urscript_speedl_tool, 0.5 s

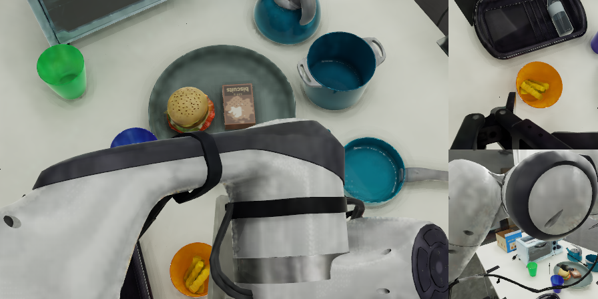R -6 755 147, -51 85 17, 8 -15 99, 88. Camera 918, 0 93 38, 100 0 0

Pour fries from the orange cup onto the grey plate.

speedl(in_tool([-0.005, -0.008, 0.038, 0.05, 0.23, 0.19]), a=5)
rq_move(0)
